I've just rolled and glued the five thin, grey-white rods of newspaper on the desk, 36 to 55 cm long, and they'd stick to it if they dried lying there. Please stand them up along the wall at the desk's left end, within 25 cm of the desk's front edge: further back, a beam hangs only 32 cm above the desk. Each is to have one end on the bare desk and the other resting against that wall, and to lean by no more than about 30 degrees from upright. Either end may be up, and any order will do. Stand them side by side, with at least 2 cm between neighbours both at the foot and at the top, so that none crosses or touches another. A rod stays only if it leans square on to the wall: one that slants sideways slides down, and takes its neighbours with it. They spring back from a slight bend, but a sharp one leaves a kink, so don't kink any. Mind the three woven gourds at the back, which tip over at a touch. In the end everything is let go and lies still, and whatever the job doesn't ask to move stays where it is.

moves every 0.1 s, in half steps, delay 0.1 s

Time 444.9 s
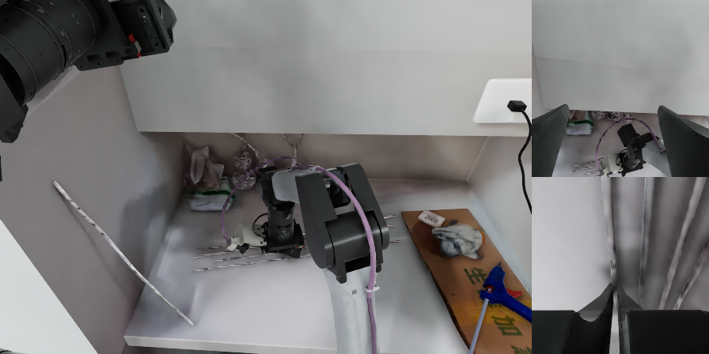C541 R517679382500600501483499599004 L462529352514495599597479485087

R498506494
R498506494
R498490494496500501507
R498474494
R488450481501502508500
R471426482509506516500
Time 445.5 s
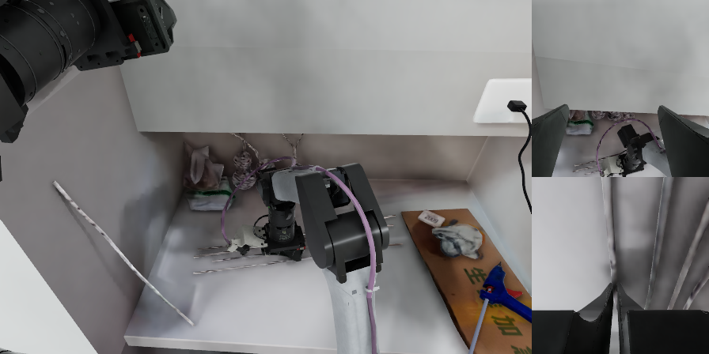C541 R518679379501600497484503599004 L462529352514495599597479485087

R455394472519510527500
R442366462526512536500
R429350456527514546500
R423352449525516551500
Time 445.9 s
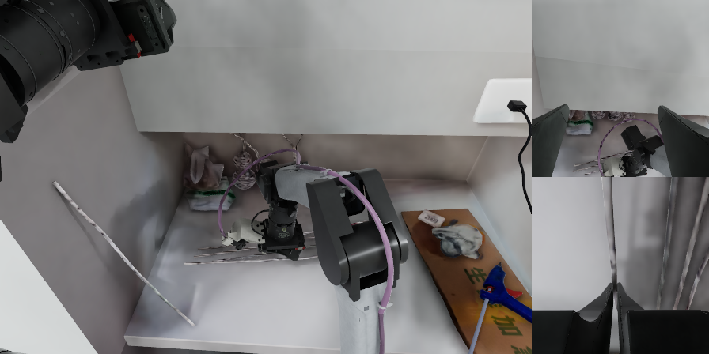C541 R514668373491600502490497599004 L462529352514495599597479485087

R420360446520516555500
R416364443516516556500
R412368442515516558500
R411370440513516559500
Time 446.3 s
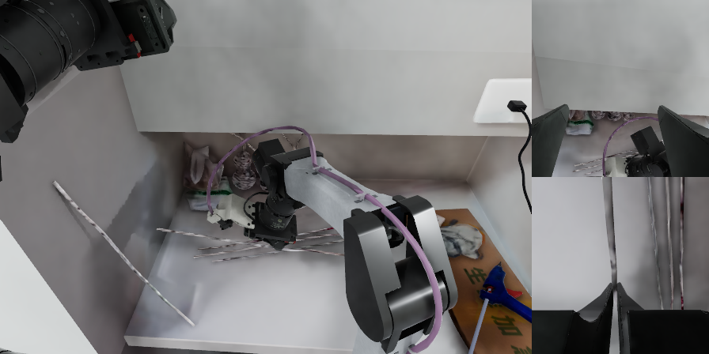C541 R503648366469594515501485599004 L462529352514495599597479485087

R409374441511516560500
R406374449511514560500
R406378449509514560500
R407382448506514559500
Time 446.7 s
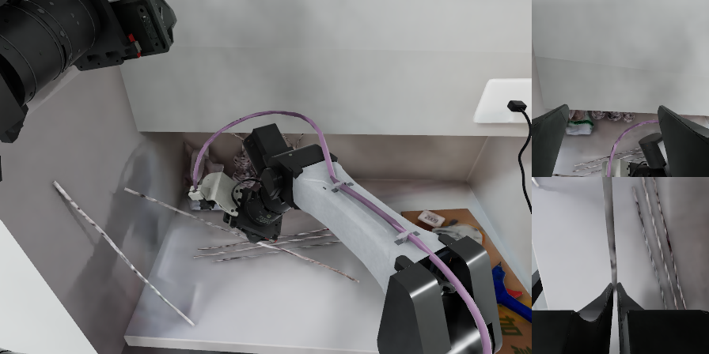C541 R490632359446581524514480597004 L462529352514495599597479485087

R408388450506516559500
R411394453504516558500
R414404456501516556500
R418412461501518556500
